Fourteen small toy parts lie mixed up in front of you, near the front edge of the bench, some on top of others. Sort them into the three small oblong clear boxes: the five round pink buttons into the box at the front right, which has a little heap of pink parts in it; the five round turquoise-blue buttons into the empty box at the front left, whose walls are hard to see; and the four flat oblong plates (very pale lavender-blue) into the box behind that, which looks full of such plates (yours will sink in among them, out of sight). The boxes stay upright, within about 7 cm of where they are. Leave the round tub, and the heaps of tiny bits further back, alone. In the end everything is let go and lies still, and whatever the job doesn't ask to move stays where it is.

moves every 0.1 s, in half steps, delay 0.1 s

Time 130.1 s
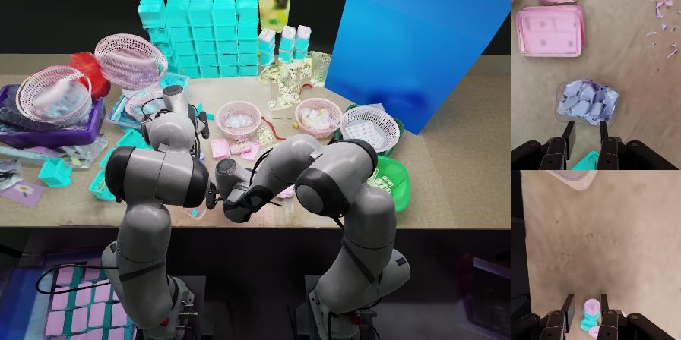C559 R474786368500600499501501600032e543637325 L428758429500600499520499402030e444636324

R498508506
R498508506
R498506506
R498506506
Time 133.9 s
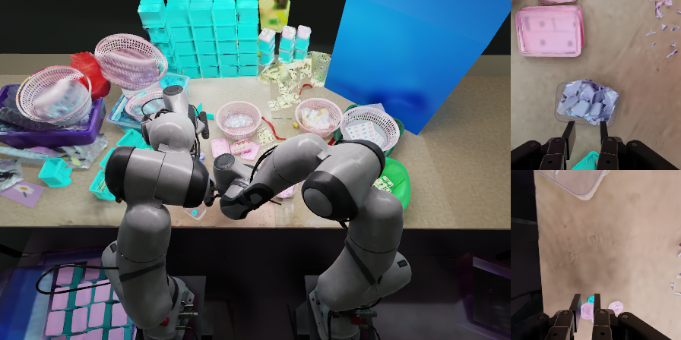C559 R473779367500600498501502600018e546633322 L428758429500600499520499402030e444636324

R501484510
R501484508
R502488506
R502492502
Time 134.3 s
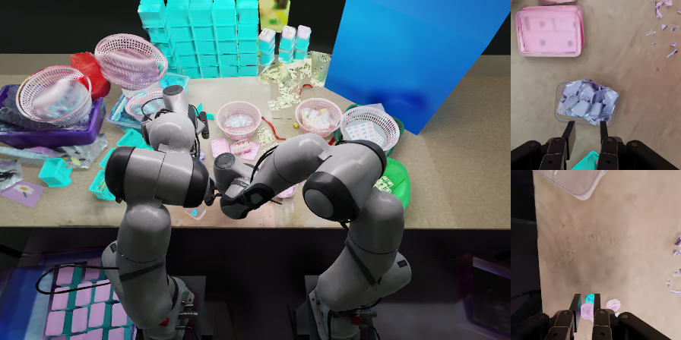C559 R473778368500600499501501600018e546633321 L428758429500600499520499402030e444636324

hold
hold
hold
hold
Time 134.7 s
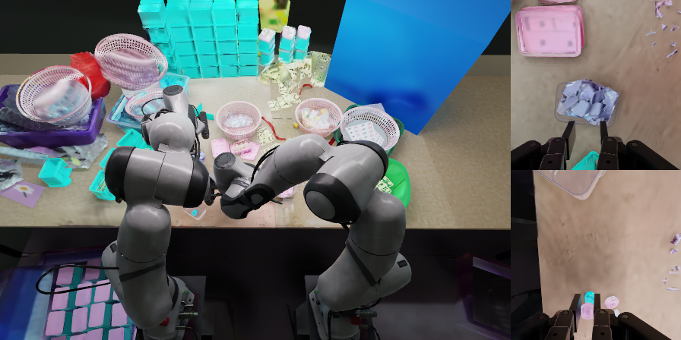C559 R474777368500600500501500600018e546632320 L428758429500600499520499402030e444636324

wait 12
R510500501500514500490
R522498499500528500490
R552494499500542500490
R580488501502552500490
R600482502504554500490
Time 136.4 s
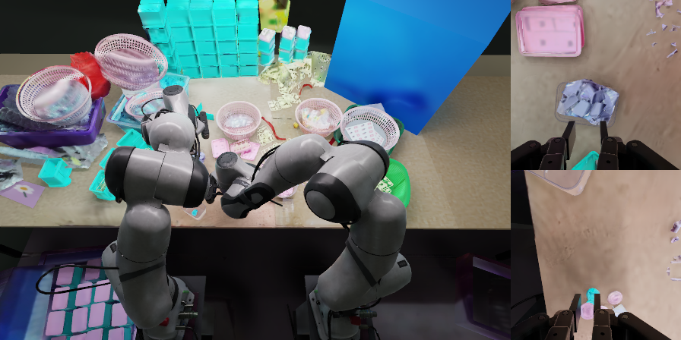C559 R476778368500600497513503599018e547632320 L428758429500600499520499402030e444636324

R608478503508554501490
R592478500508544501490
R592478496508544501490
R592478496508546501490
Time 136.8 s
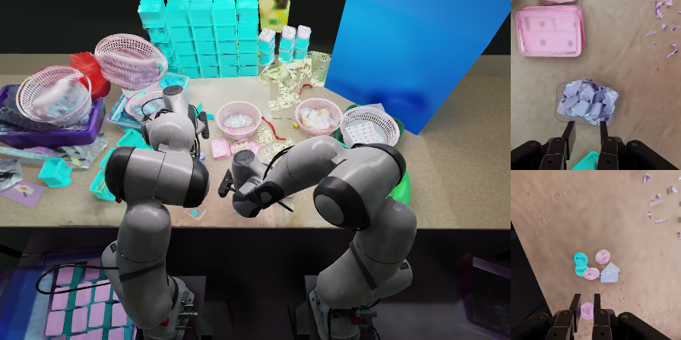C559 R490777368500600497535503594018e551628315 L428758429500600499520499402030e444636324

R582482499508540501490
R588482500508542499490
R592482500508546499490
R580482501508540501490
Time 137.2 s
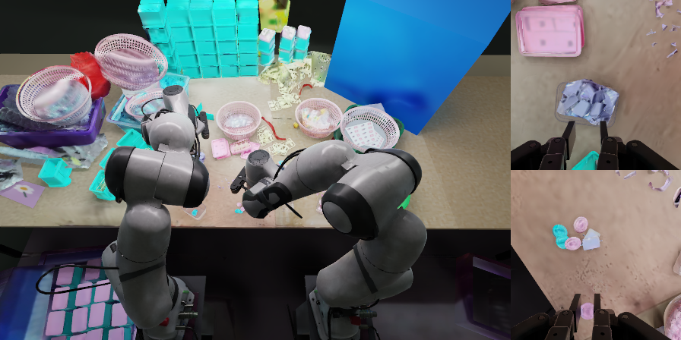C559 R502776368500600497553503585018e555625309 L428758429500600499520499402030e444636324

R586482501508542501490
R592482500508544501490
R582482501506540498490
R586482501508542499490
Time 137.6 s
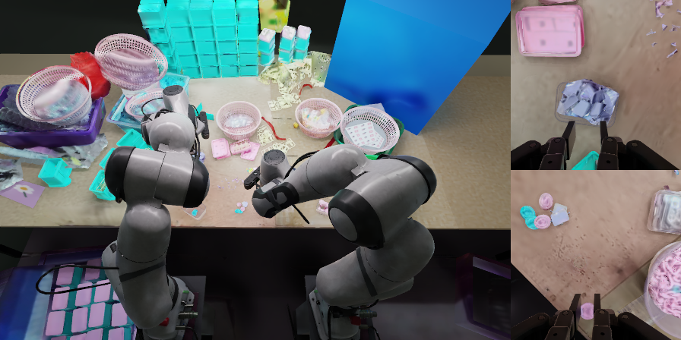C559 R513775367500600497568503573018e557623304 L428758429500600499520499402030e444636324

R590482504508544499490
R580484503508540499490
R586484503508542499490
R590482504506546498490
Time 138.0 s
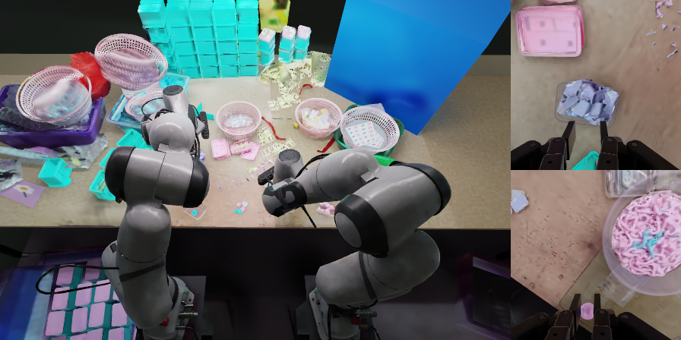C559 R525774367500600497581502559018e560621299 L428758429500600499520499402030e444636324

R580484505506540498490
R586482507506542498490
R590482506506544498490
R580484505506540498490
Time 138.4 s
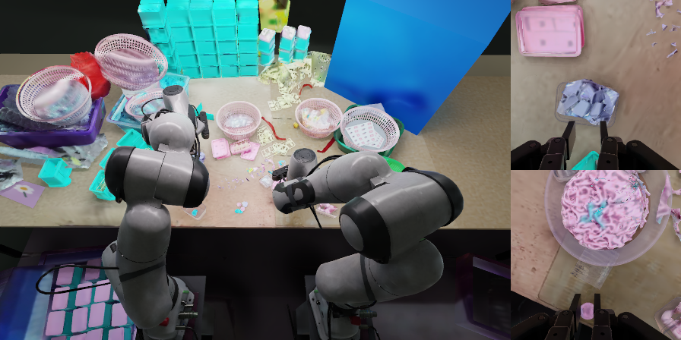C559 R537773368500600497590501543018e562620296 L428758429500600499520499402030e444636324

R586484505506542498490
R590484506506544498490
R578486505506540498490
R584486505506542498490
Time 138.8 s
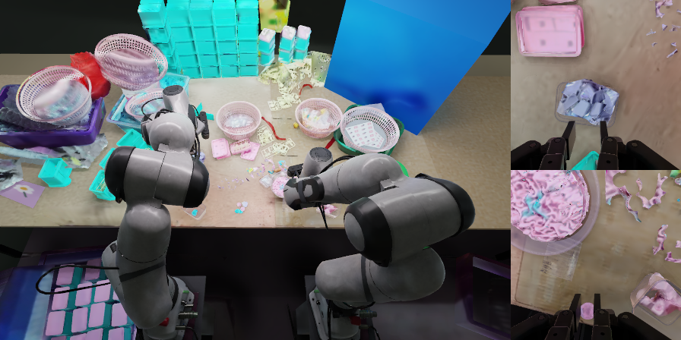C559 R547772368499600498596501527018e564619293 L428758429500600499520499402030e444636324

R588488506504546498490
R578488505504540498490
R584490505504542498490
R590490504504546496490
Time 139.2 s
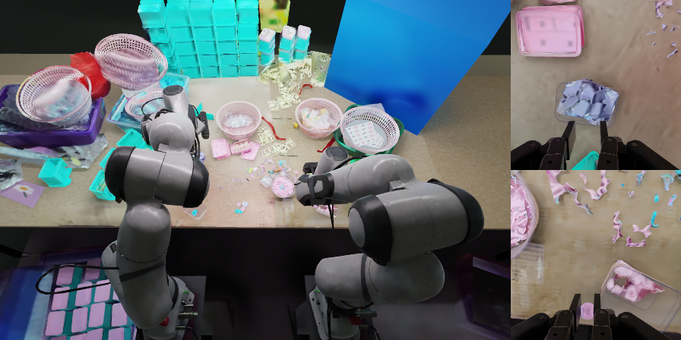C559 R560771369499600498600501506018e566619292 L428758429500600499520499402030e444636324

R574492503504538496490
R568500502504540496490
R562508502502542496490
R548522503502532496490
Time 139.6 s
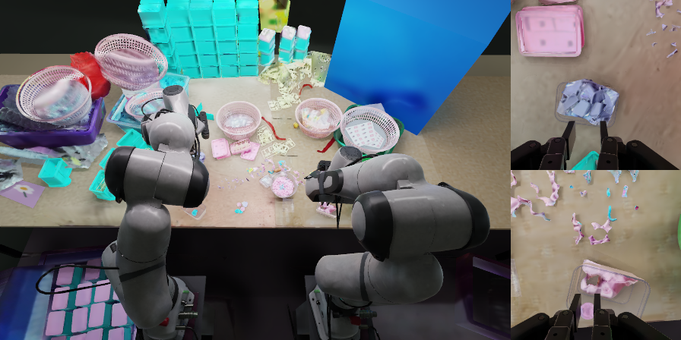C559 R570771370498600498599502486018e568619292 L428758429500600499520499402030e444636324

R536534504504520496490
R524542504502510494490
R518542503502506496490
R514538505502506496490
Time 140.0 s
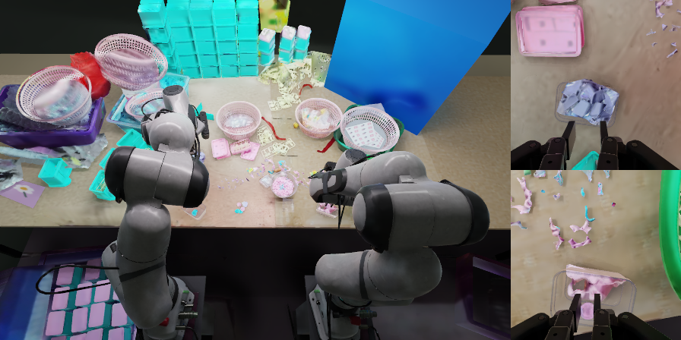C559 R574774369498600499597501477018e569620295 L428758429500600499520499402030e444636324

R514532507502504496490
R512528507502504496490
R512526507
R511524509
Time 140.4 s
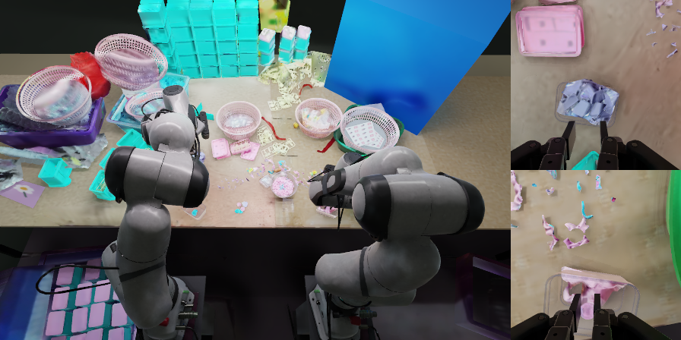C559 R575779369499600499597501477018e570621300 L428758429500600499520499402030e444636324

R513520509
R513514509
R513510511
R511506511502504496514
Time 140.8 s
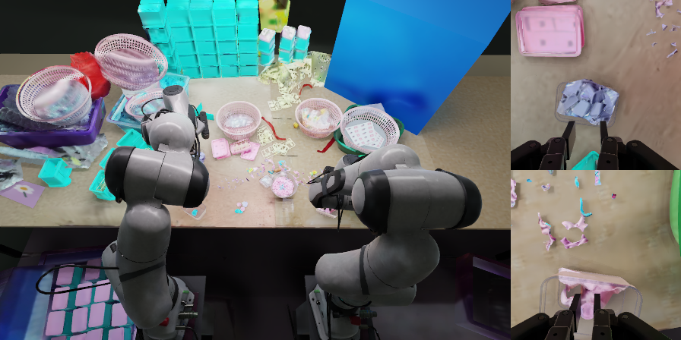C559 R575781369499600499597501477018e571621303 L428758429500600499520499402030e444636324

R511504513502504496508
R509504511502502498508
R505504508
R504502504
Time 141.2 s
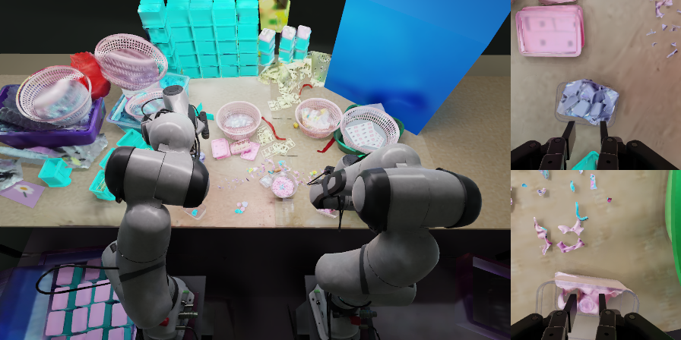C559 R576781370500600500597500475027e571622304 L428758429500600499520499402030e444636324

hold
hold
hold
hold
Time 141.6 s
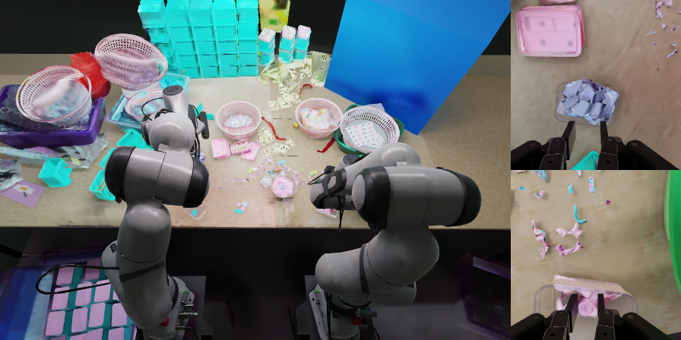C559 R576782370500600500597500475025e571622305 L428758429500600499520499402030e444635324

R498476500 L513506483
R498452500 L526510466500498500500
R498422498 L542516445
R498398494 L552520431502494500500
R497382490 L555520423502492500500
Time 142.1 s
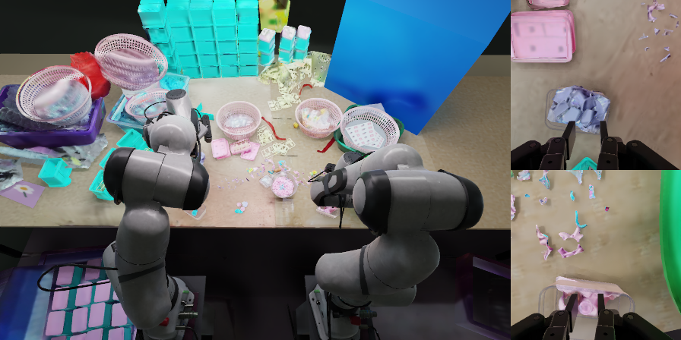C559 R577779371500600500597500475025e571621302 L431760426500600499519499402030e444635323

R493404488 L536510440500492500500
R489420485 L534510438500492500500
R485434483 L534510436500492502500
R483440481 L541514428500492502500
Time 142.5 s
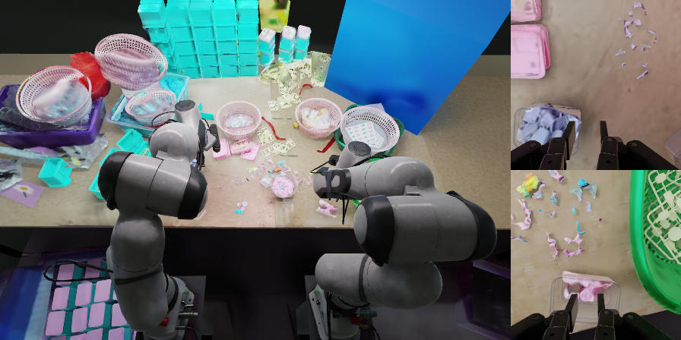C559 R578765372502600501597498474025e568619287 L440764416501600500520499402030e444631317

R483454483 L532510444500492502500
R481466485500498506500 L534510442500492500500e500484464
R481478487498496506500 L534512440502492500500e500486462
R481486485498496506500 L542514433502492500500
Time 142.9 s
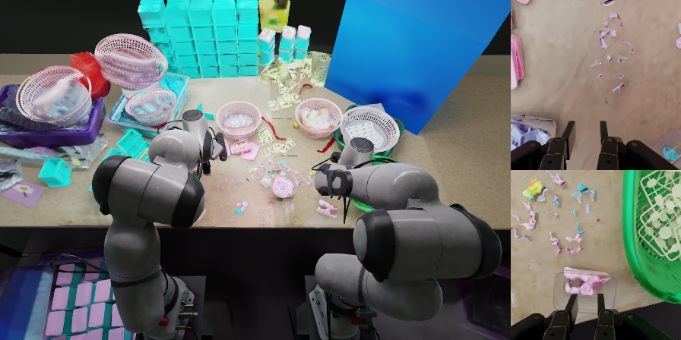C559 R579760372503600501596498474025e567619281 L446766407500600499521499402030e444629312

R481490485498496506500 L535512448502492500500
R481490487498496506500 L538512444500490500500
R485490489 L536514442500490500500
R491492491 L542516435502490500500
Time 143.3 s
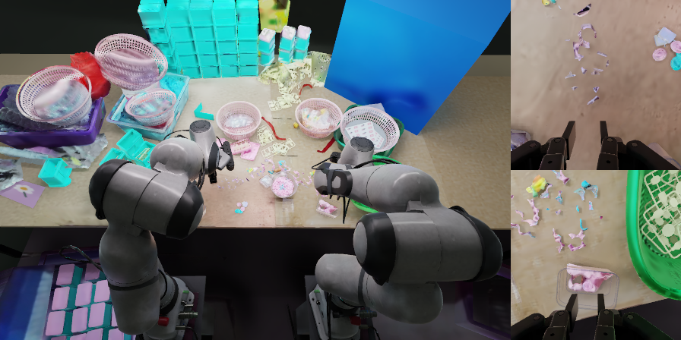C559 R577759371501600500597499475025e566619280 L453769397500600499523499403030e444627307

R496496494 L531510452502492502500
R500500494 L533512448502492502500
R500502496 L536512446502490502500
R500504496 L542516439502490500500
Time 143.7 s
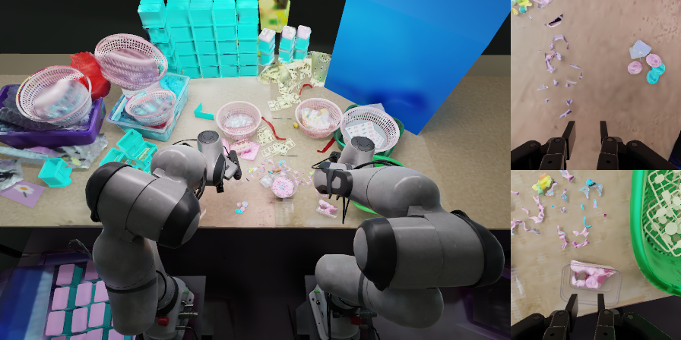C559 R576758370500600500597500475025e566619278 L460772388500600499524499403030e443626304

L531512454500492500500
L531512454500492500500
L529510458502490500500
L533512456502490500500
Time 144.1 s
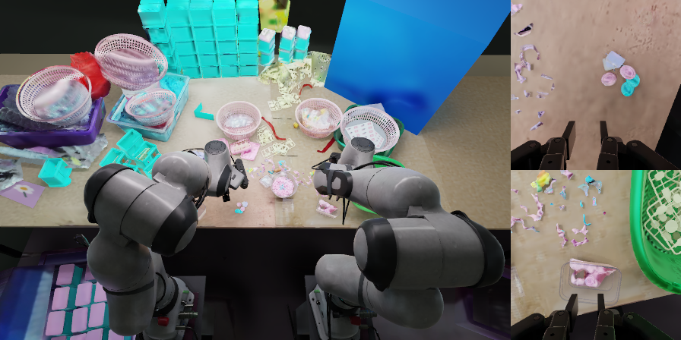C559 R576758370500600500597500475025e566619278 L466774380500600499526499403030e443625301

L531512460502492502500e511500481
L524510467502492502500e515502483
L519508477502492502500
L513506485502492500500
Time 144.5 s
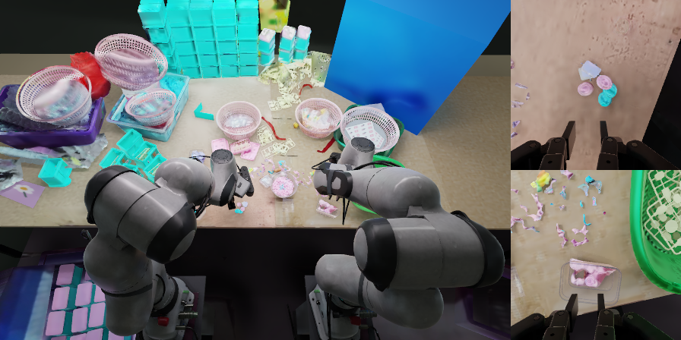C559 R576758370500600500597500475025e566619278 L471776372500600499526499403030e443625299

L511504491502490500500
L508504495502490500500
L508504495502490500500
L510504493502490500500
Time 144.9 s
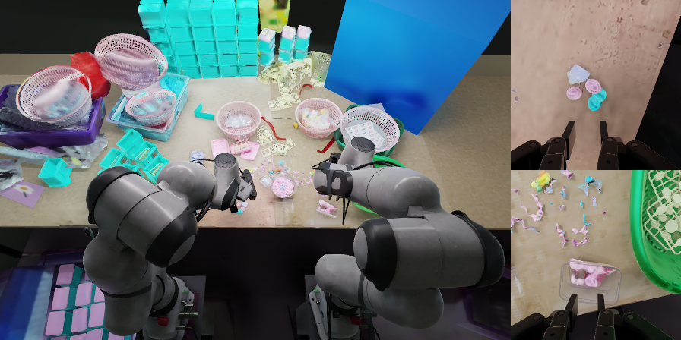C559 R576758370500600500597500475025e566619278 L473777370500600499526499404030e444625298

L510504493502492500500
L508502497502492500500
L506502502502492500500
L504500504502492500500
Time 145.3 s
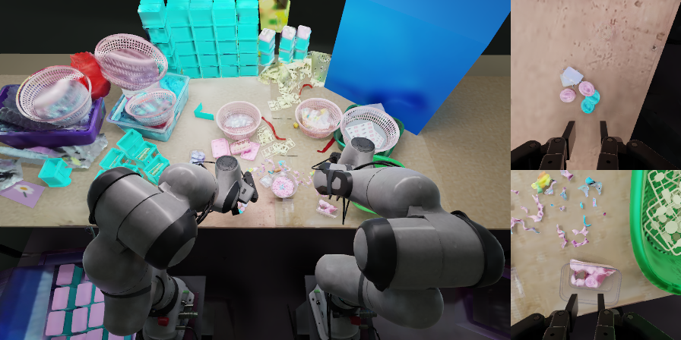C559 R576758370500600500597500475025e566619278 L474778368500600499527499404030e444625297

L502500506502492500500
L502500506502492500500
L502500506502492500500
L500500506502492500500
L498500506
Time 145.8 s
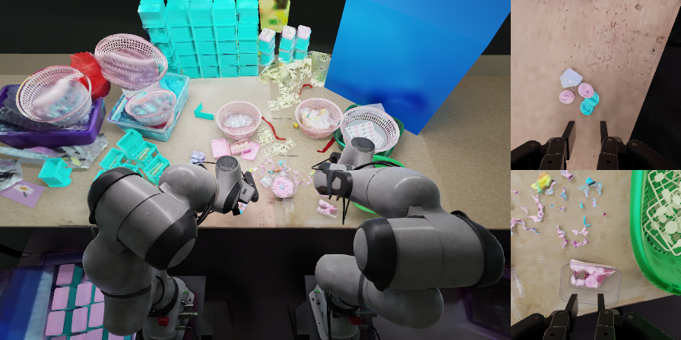C559 R576758370500600500597500475025e566619278 L475778368500600500529500404030e444625297

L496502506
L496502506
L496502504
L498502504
